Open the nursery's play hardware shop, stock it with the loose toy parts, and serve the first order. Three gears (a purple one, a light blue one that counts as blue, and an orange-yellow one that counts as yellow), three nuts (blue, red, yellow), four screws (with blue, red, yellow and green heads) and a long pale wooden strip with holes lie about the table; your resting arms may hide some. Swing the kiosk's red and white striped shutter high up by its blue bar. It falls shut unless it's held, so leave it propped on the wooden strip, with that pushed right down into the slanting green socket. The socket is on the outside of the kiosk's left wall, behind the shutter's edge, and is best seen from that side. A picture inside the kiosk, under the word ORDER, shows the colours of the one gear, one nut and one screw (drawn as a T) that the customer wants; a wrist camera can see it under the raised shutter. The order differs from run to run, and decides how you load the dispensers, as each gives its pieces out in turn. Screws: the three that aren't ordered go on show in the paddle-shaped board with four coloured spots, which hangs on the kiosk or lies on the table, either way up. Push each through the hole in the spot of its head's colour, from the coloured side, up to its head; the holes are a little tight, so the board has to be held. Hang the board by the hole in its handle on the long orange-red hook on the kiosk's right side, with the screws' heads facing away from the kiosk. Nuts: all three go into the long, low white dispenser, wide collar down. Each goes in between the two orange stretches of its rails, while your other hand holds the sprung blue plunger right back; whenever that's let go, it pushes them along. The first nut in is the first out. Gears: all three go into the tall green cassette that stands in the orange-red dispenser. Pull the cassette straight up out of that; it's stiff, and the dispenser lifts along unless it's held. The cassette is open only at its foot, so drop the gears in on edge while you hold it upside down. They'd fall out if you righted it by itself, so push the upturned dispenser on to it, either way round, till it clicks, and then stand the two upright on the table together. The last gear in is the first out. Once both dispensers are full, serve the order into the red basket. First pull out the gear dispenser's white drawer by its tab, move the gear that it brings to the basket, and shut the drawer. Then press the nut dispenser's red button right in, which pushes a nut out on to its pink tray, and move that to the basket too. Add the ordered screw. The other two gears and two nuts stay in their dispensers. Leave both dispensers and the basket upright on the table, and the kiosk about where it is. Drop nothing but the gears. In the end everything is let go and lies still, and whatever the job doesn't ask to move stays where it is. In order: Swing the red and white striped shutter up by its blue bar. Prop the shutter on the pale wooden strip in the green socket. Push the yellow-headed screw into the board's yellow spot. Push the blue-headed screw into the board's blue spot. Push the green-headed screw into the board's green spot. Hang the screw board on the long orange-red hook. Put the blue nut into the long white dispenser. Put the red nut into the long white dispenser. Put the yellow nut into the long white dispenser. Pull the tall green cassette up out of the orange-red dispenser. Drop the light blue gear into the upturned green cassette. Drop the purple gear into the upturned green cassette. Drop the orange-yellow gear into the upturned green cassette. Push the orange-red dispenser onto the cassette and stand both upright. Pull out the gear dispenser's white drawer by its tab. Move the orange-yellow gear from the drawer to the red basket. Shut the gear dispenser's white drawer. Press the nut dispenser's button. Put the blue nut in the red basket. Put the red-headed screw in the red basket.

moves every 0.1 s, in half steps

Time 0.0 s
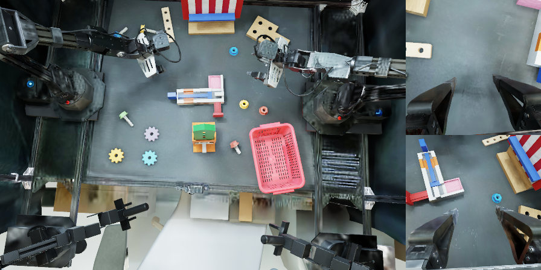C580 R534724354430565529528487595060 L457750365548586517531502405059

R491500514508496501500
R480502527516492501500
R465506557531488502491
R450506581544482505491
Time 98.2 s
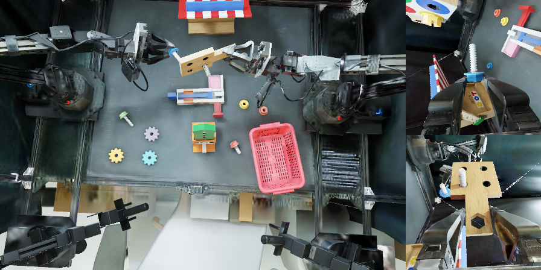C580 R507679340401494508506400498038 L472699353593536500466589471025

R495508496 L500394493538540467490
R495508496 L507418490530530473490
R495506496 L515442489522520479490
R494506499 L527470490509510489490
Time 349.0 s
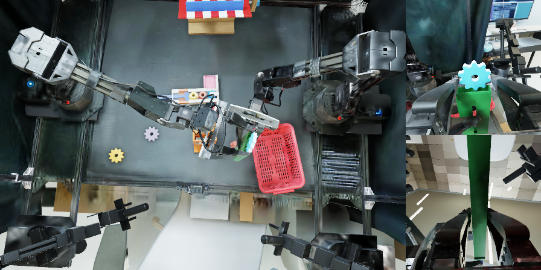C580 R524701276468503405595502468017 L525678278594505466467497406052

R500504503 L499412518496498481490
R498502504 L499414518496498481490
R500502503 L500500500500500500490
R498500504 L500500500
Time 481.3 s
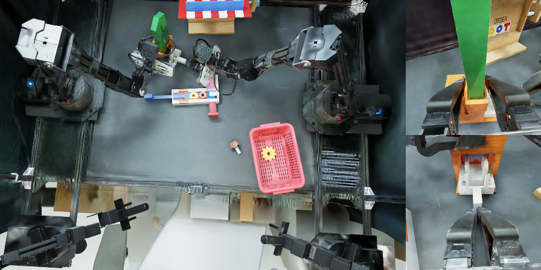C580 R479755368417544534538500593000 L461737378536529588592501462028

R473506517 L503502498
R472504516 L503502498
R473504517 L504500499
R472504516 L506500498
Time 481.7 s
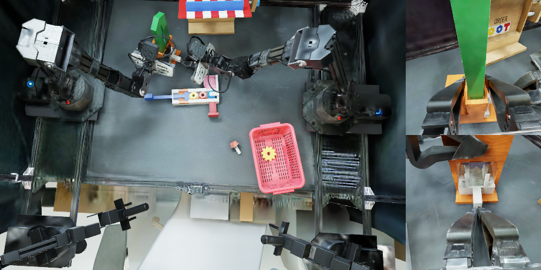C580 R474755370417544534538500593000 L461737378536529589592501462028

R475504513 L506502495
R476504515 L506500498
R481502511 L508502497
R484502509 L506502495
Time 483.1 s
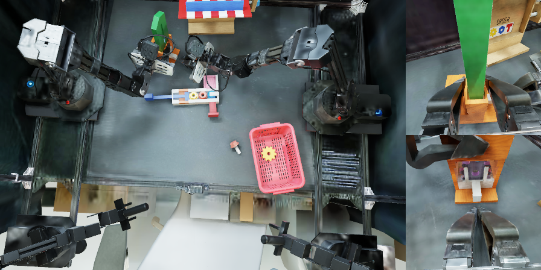C580 R474755372418545534538500592000 L461737379535528589593502463028

R534460485 L504500495
R531456485 L504500495
R524464485 L504500495
R519476486 L504500495
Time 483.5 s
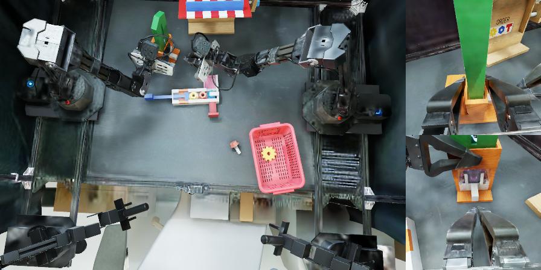C580 R478748370417544535539500592000 L461737379535528589593502463028

R513488488 L504500495
R509494491 L504500495
R505500494 L503500493
R504500492 L503500493
R504500492 L504500495
R504500492 L503500493
R503492493 L504500495
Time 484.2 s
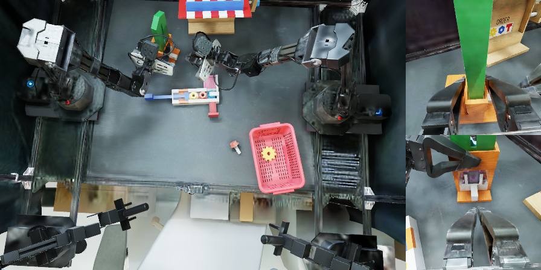C580 R479747370417544535539500592000 L461737379535528589593502463028

R499484491 L503502493
R500486493 L504500495
R497490490 L503500493
R499492491 L503502493
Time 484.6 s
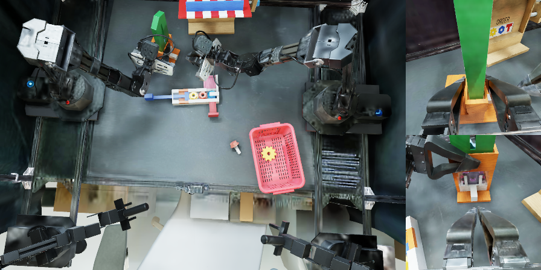C580 R479746370418545535539500592000 L461737379535528589593502463028

R496492491 L502500496
R497494490 L504500495
R497494492 L503500493
R496494491 L501500494
R496494491 L502500496
R497494490 L501502494
R496494491 L501500494
R497494492 L504500495
R498494494 L504500495
R498494494 L503500493
R498494494 L503502493
R498494494 L502500496
R498494494 L503502493
R498494494 L503500493
R498494494 L503500493
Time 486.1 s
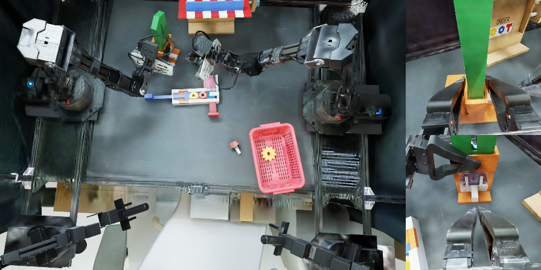C580 R479746370418545535539500592000 L461737379535528589593502463028

R498496494 L502500496
L503502493
L502500496
L502500496
L503500493
L503500493497502500521
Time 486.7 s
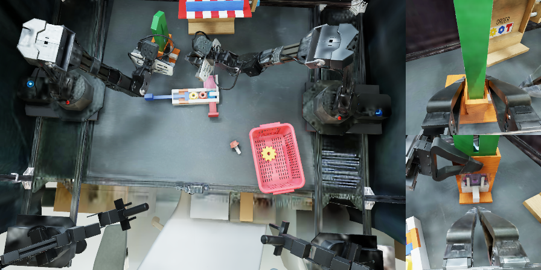C580 R479745369417544534538500592000 L461737379535528589593502463028

L503500493497502500521
L502498496499502498515
L500496497
L500496497
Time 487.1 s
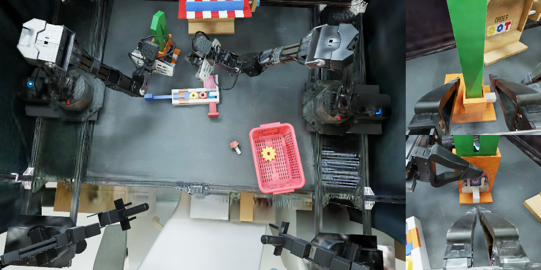C580 R479745369417544534538500592000 L461738379536530588592502461047

L499496498
L499496498
L498496497
L498496497
L499496498
L500496497
L500496497
L500496497
L496494491
L495490484
L489486468
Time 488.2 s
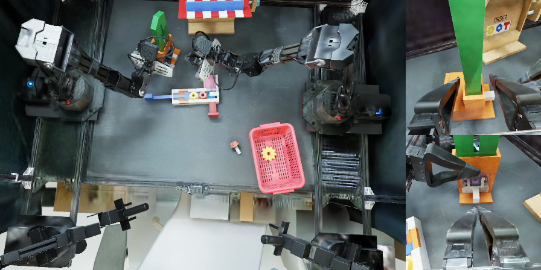C580 R479745369417544534538500592000 L461738377537530588592501461047

L484484457
L478480446
L478480442
L494484430498504501494
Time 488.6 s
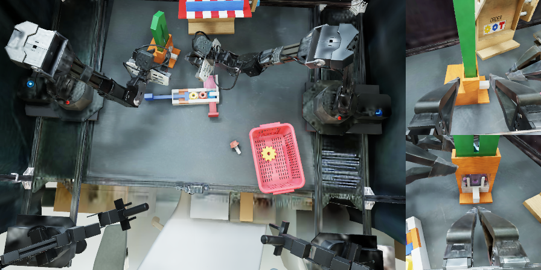C580 R479745369417544534538500592000 L458734367537530588592501461046

L508492420495506504494
L535502398491514504485
L555508381489518505488
L572514374489520505481
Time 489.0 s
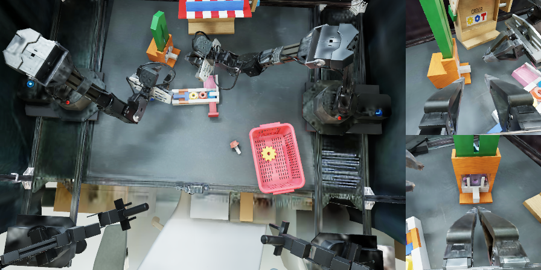C580 R479745369417544534538500592000 L464735350544535583588502453029

L580518372489522505487
L595518379488520504483
L605514386488518504489
L614512395490518503491
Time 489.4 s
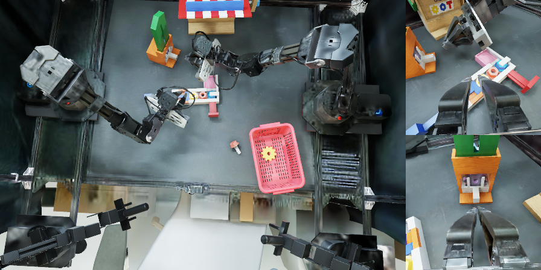C580 R479745369417544534538500592000 L478738332551541576582502443009

L620508396490518500500
L613510403491518501494
L603514408493518500500
L577526429494514499500
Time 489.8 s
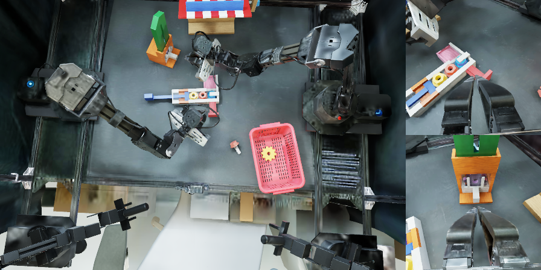C580 R479745369417544534538500592000 L497742316558545568576501435000

L556536447494510499500
L531542468497506500500
L517540483
L509528489
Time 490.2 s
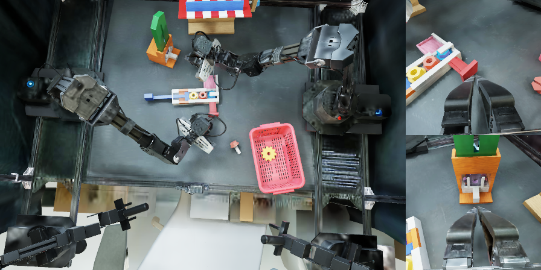C580 R479745369417544534538500592000 L503751311559547565573501432000

L507516490
L507502490
L507492490
L507488490
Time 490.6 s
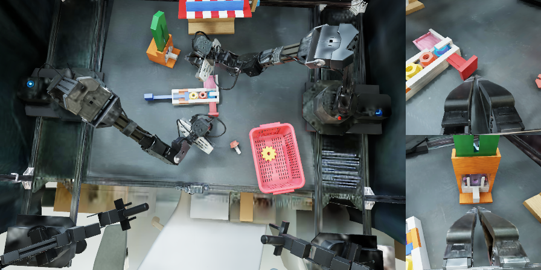C580 R479745369417544534538500592000 L503754311560547565573501432000

L507490490
L507490490
L509490491
L507488490
L507488490
L507488490
L507488490
L507488490
L506490491
L505490494
L505490494
L505490494
L504490492
L504492495
L505492494
L505490494
L504490495
L504490495
L504490495
L504492495
L504492495
L504492495
L502492496
L502492496
L502494496
L502494496
L503492498
L502492496
L502494499
L503492498
L502494499
L502494499
L502494499
L502494499
L502494499
L502492503
L501492509
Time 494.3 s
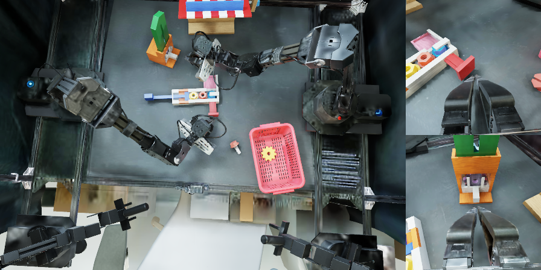C580 R479745369417544534538500592000 L504753310560547565573500432000

L502488520
L499486533
L497488547
L498490551
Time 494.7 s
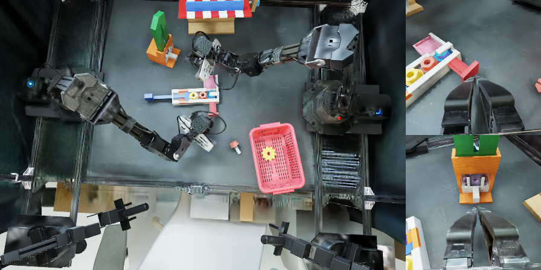C580 R479745369417544534538500592000 L504752313562547564572500431000

L499492550
L497494554
L497496561
L499494563
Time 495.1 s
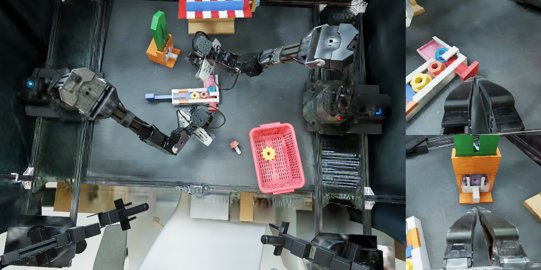C580 R479745369417544534538500592000 L504752318562547563571499430000

L497494561
L498496558
L496494550
L497496544501494502500
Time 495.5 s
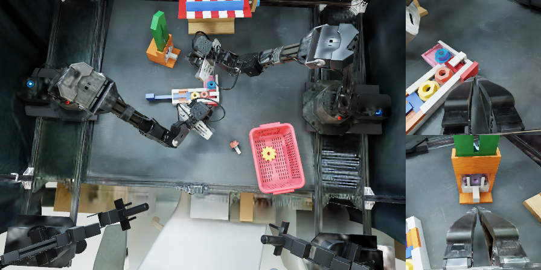C580 R479745369417544534538500592000 L504752323562547563571499430000

L496496535503494500500
L496496532502494499500
L497496530
L497496530501494502500
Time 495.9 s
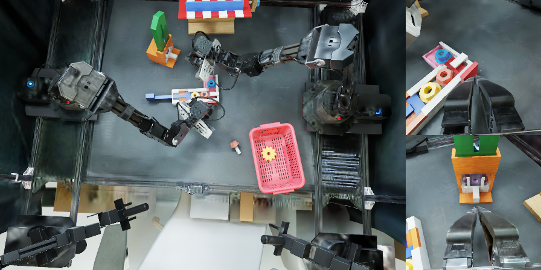C580 R479745369417544534538500592000 L504752324563546563571499430000

L497496530501494502500
L497496527501494502500
L496496522501494502500
L497496517501494502500
L498494501500494500500
L499494486
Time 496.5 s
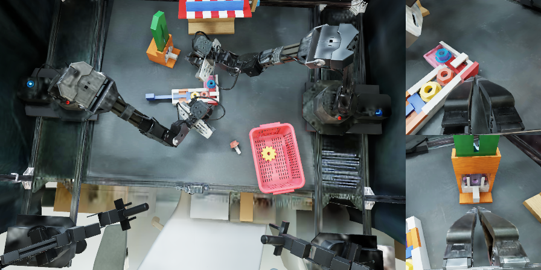C580 R479745369417544534538500592000 L504751323562547563572499431000

L501496467
L501500460
L499500458
L499496458
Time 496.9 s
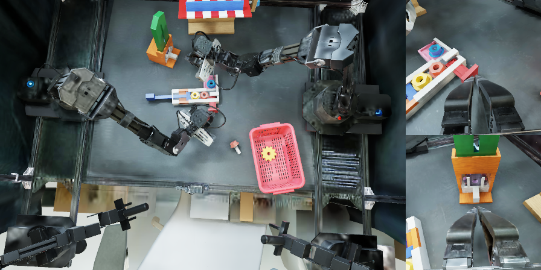C580 R479745369417544534538500592000 L504750316562546564572498431000

L499484468
L499470478
L498456494
L500442500
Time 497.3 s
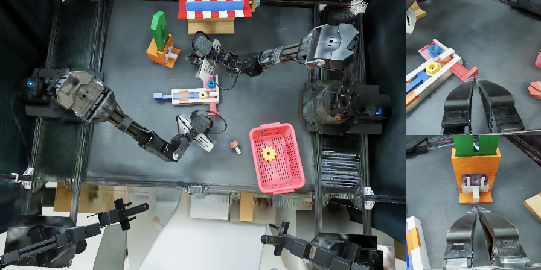C580 R479745369417544534538500592000 L504746312561547564573500431000

L502444499
L502454499
L500472500
L500484500
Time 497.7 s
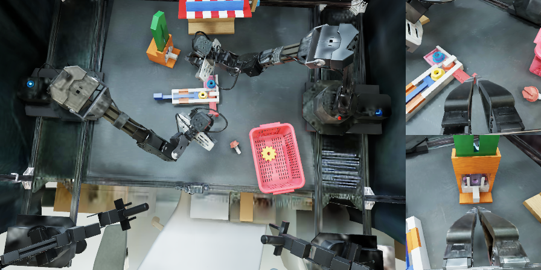C580 R479745369417544534538500592000 L504740312561547565573500432000

L502488499
L502488499
L502496496
L501504492
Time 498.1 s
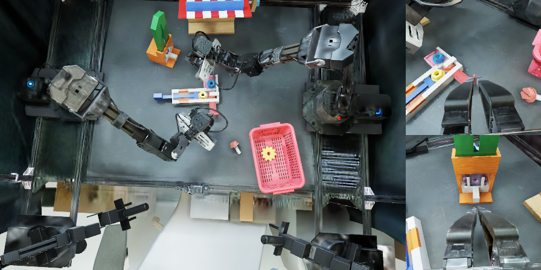C580 R479745369417544534538500592000 L504739312561547564573499432000

L500506493
L499508496
L499510498
L498512501
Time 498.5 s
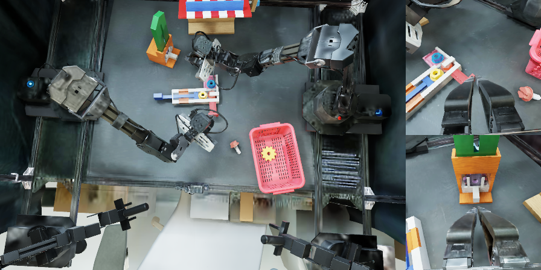C580 R479745369417544534538500592000 L504738311561546564573499431000

L498510504
L498510501
L498510501
L498510501
L500510503
L498510501
L498508501
L498508501
L500506503
L500506500
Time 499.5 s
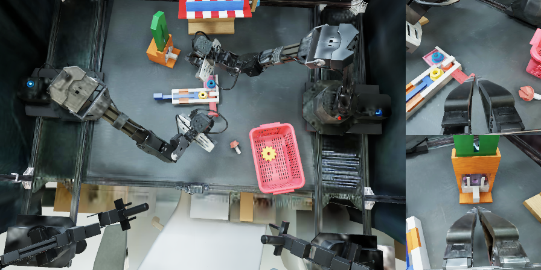C580 R479745369417544534538500592000 L504739311561546564573499431000

L500506503
L500504500
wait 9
R496504495501494492514 L499488496499500498500
R496504491505490486506 L497474490498502497500
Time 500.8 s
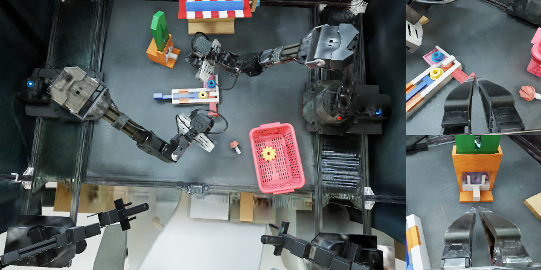C580 R479746369418547533537498593006 L504740311561547564573500432000

R494506485511480475506 L490448480494504492500
R490502480515472467500 L487418468489508485500
R494500472518464457510 L480404465488510484500
R498498467519458454508 L475408469489510485500
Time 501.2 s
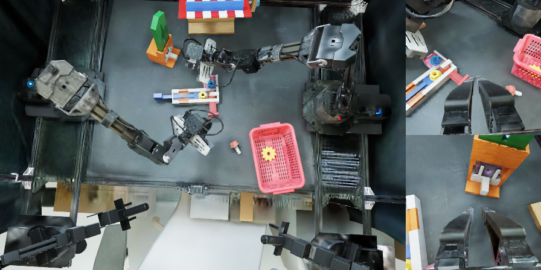C580 R479748365426562524517482597013 L502728305567545559570491429000

R506492461518454453512 L479428481492508489500
R512488462518452453508 L482448489494506492500
R520480463516448454511 L488472497496504495500
R526476464515448457508 L493486500
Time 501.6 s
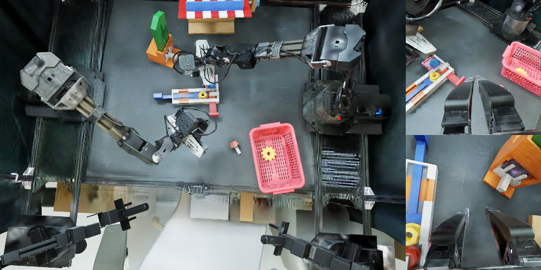C580 R482748359442581511479472594027 L500720303570544556567485427000

R534470465511448457511 L496492501
R539464465509446459508 L497494500
R544464468508444460508 L496494501
R548466470506442461500 L498494501
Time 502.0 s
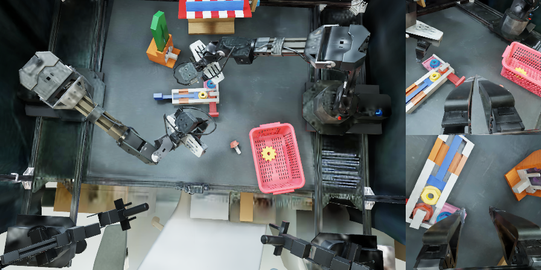C580 R488744354461592502446475580037 L500720303570544556567485427000

R552474470503442460500 L498496501
R555482470502442462500 L497496500
R548492475499450468500 L499496498
R544506478499458471500 L498496501
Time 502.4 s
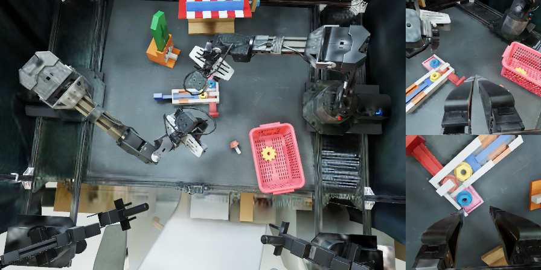C580 R498741350484598494417490555039 L500720303570544556567485427000

R528520484498472480500 L500494500
R521532488497482485500 L499496498
R511532492499492491500 L499496498
R505528494498498494500 L498496501
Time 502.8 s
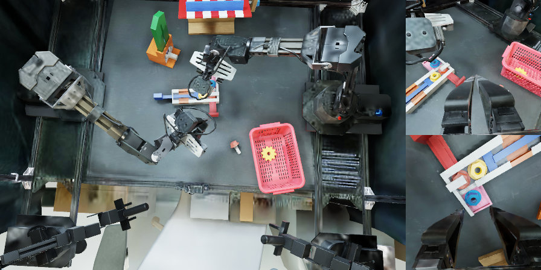C580 R501744348493599492410497544039 L500720303570544556567485427000

R507522493 L500496500
R508516494 L499496498
R508512494 L498496501
R508512494 L498496501
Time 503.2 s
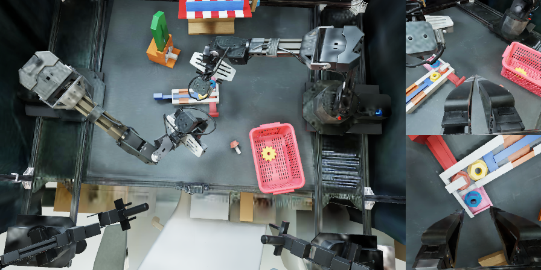C580 R501745348493599492410498544039 L500720303570544556567485427000

R506512495 L500496500
R506510495 L498496501
R505508496 L498496501
R504506495 L499496498
R504506495 L498496501
R505506496 L498496501
R505506496 L498496501
R505506496
R504504495 L498496501
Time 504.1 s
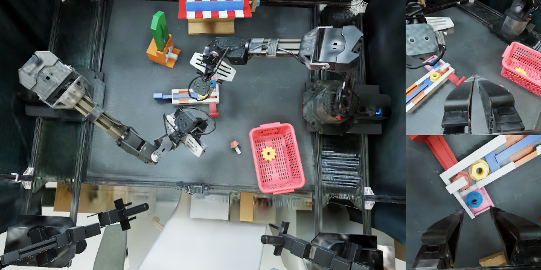C580 R501746348494599491410498544039 L499719303571544556567485427000

R504506495
R504506495
R505506496
R504504495
R505506496
R504506495
R504506495
R505506496
R504506495
R505504496
R504504495
R503502498
R502504496499508498500
R502506496499516498500
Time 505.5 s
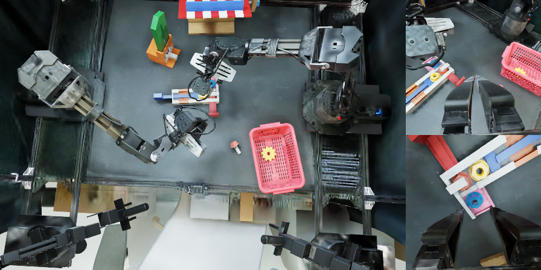C580 R501746348494599491411499546039 L499719303571544555566485427000

R502506496499534498500
R504506495499548498500
R502506496499562498500
R500502497500568500500
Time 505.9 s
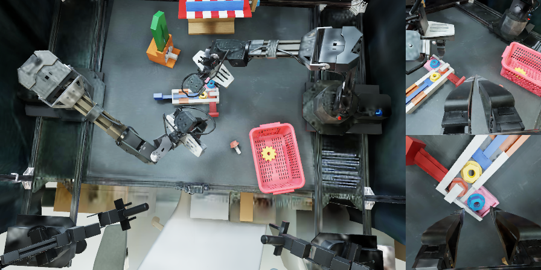C580 R502748347493599493431500573039 L499719303571544555566485427000

R499500498500570500500
R500498500501570502500
R500498500501568502495
R499498498501564502495
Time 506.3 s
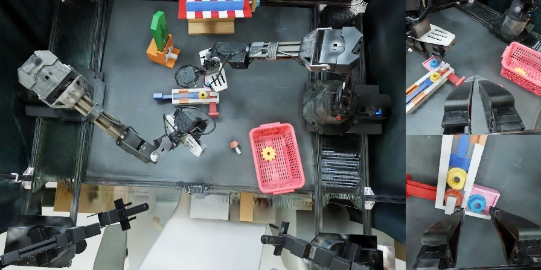C580 R503749347491600497470500596037 L499719303571544555566485427000

R499502498501550502500
R498508501501538502500
R498514501501522502500
R498518501501510502500
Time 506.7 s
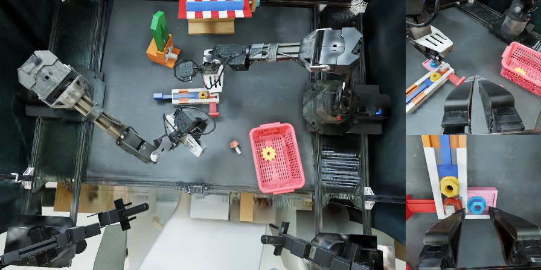C580 R502750347489599499491500600035 L499719303571544555566485427000

R500520500
R502518499
R500510500
R500508500
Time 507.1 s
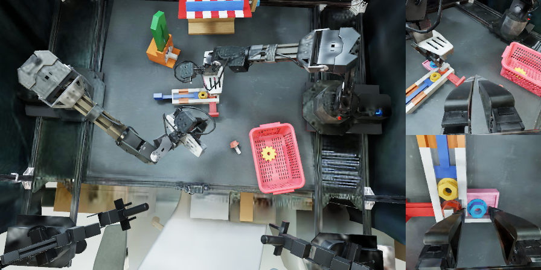C580 R502753347489599500492500600035 L499719303571544555566485427000

hold
hold
hold
R502502499500500500477
R500502500500500500477
